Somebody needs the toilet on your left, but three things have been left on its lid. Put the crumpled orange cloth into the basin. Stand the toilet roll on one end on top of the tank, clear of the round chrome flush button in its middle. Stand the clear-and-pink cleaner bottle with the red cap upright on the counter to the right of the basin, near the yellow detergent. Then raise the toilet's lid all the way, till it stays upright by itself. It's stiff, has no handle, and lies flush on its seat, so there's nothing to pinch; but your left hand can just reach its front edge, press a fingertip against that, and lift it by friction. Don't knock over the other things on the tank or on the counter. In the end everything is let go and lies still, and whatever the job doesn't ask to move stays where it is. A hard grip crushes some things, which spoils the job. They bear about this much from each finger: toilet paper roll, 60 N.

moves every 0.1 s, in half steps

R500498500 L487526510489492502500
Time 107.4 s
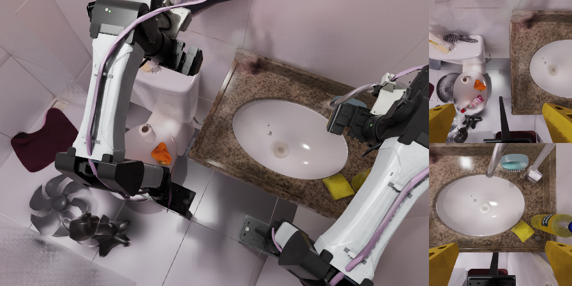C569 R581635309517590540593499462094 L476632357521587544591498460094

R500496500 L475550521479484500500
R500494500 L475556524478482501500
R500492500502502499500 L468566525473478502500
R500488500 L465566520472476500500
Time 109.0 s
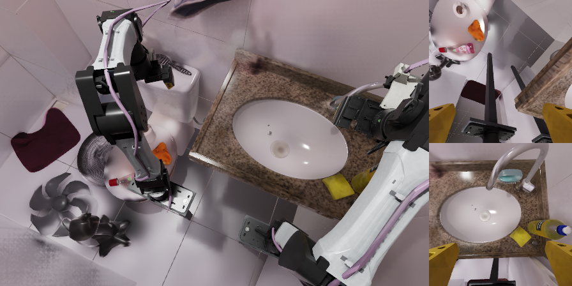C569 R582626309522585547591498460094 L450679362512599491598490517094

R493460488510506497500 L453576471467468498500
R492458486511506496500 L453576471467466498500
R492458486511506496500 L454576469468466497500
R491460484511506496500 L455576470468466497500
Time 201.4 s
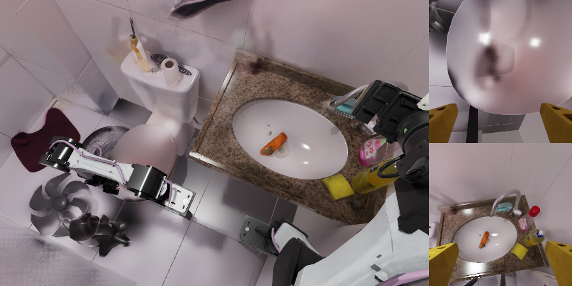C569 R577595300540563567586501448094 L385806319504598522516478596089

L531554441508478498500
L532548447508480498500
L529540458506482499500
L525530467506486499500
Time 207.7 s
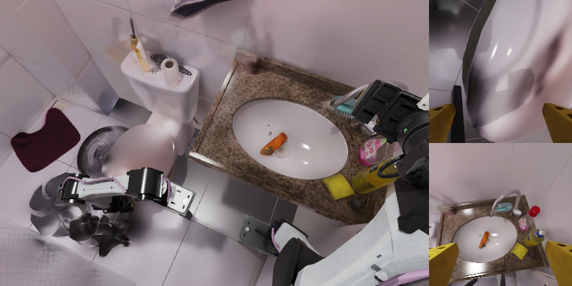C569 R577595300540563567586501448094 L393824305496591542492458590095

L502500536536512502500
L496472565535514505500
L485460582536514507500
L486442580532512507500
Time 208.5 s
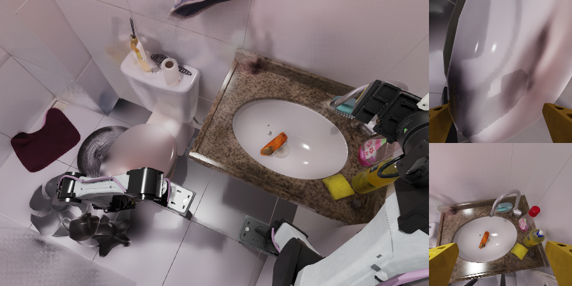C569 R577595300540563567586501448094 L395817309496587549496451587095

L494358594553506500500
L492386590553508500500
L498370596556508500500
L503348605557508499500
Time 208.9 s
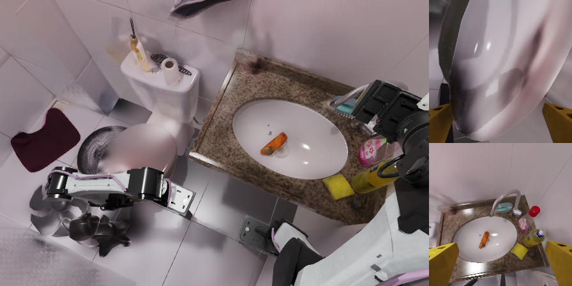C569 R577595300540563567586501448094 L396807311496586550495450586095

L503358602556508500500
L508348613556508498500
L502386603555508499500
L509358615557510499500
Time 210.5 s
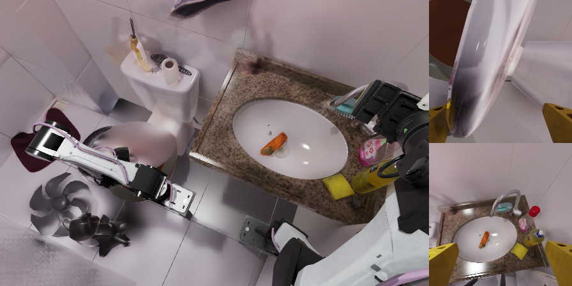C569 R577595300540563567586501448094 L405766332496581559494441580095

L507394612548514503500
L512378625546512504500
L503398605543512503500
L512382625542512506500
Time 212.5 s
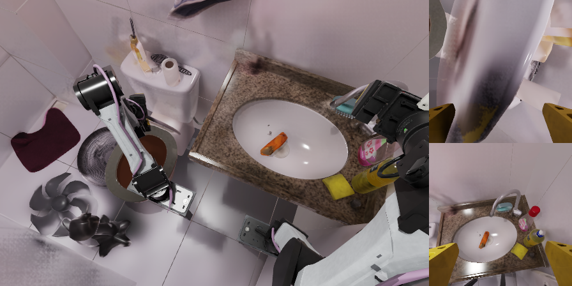C569 R577595300540563567586501448094 L427734379500565576495424565095

L522406635544502512500
L514410617543502510500
L516412616543500510500
L517418613542498508500
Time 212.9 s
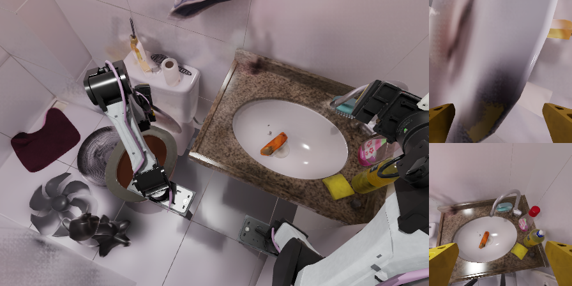C569 R577595300540563567586501448094 L432731389501561579495421561095

L513420606543500510500
L514420605543502510500
L511422595542500508500
L514422596542500508500
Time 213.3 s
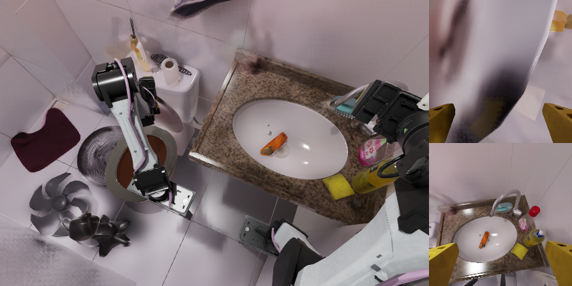C569 R577595300540563567586501448094 L436729397501557582495418557095

L514420591542500508500
L506424578540500509500
L504424571537500509500
L506422570537502509500
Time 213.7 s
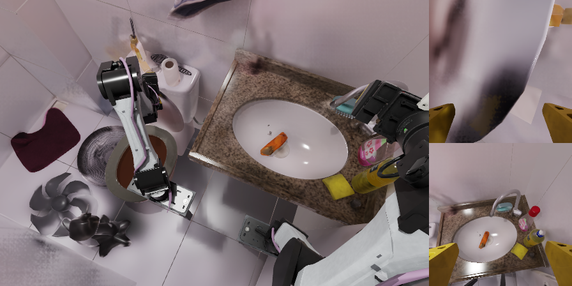C569 R577595300540563567586501448094 L438729402501554584495416554095

L507422572537502509500
L507420572540502509500
L509418571540502509500
L508418569540502509500
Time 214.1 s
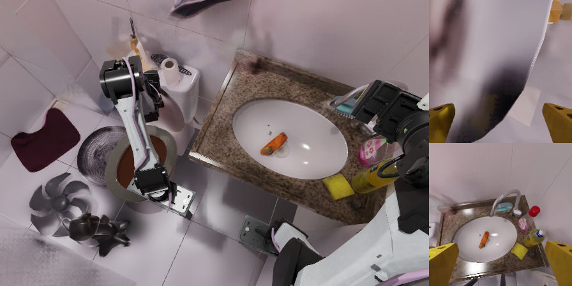C569 R577595300540563567586501448094 L439729404502552585496415552095

L507418568537502509500
L505418564537502509500
L502418559537502509500
L502418556536502507500
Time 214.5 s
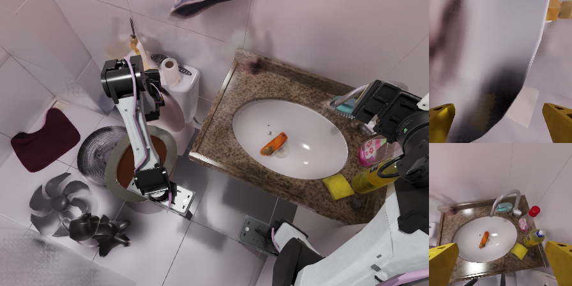C569 R577595300540563567586501448094 L439728406502551586496414551095

L501420555535502508500
L501420555535502508500
L501422555535502508500
L501422555535502508500
L501422555535502508500
L492420526533500509500
L480418498530498508500
L478418490528498509500
L469426467521498509500
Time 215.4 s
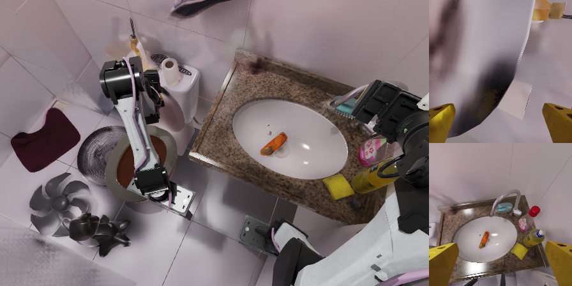C569 R577595300540563567586501448094 L439725403501548588496412548095

L463434459517496509500
L463446452512496509500
L471452461510498510500
L482454480510500510500
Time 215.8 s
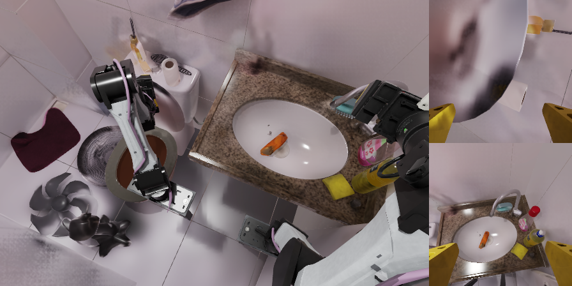C569 R577595300540563567586501448094 L434723394498548588494413548095

L483454487510502510500
L484456488510502510500
L481460483510500510500
L484466484509500511500
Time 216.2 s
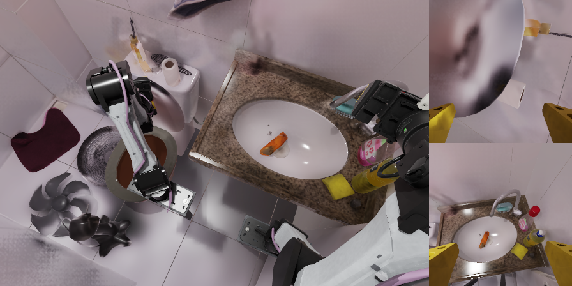C569 R577595300540563567586501448094 L433721391498549587494413548095

L486466487509500511500
L486462492510500510500
L485460495510500510500
L484462496510500510500
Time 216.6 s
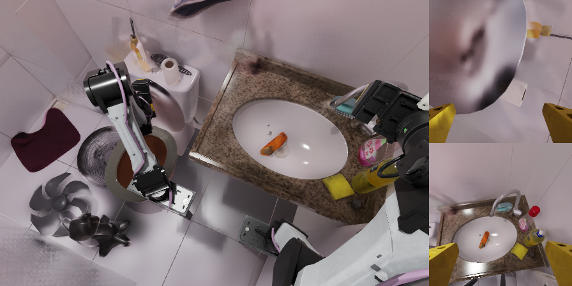C569 R577595300540563567586501448094 L432721388498550587494413549095

L486464496510500510500
L488466500510502510500
L491466501510502510500
L491464505512502509500
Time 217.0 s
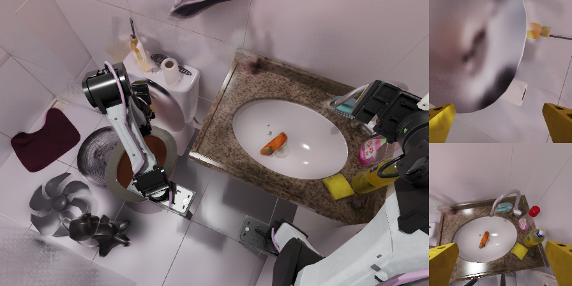C569 R577595300540563567586501448094 L432721387498550587494413550095

L491466505512500509500
L490466506510500510500
L490466506510500510500
L490470506509500508500
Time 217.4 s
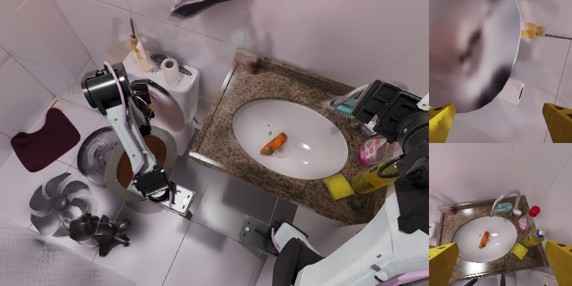C569 R577595300540563567586501448094 L431718387497547588496412547095

L493480504508500507500
L497492502
hold
hold
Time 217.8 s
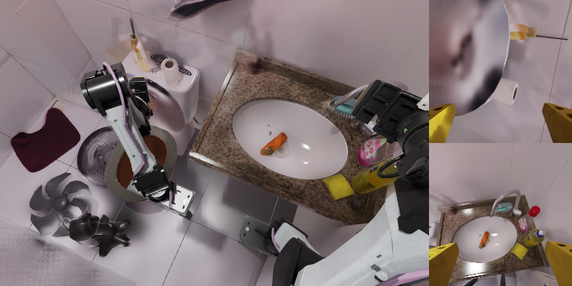C569 R577595300540563567586501448094 L430716388496544590498410544095

L502504499
L502504499
L502504499
L502504499
L502504499
L502504499
L502504499
L499504498
L499504498
L499504498
L502504499
L502504499
L502504499
L499504498
L499504498
L502504499
L502504499
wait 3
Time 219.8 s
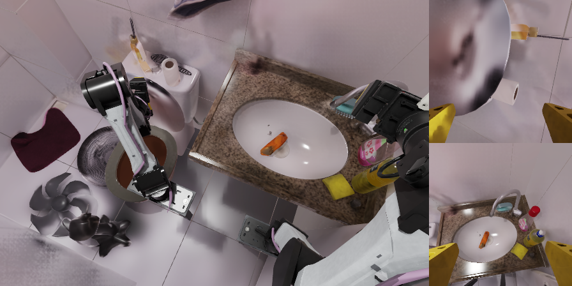C569 R577595300540563567586501448094 L430717388496545589498410545095

hold
hold
hold
hold
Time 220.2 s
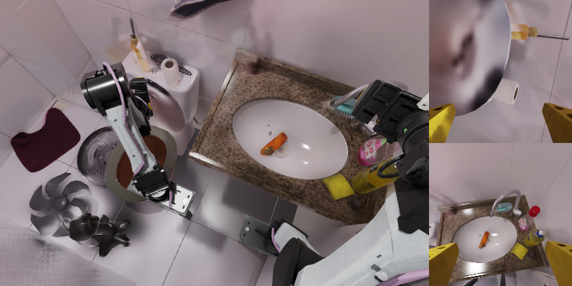C569 R577595300540563567586501448094 L430717388496545589498411545095

done
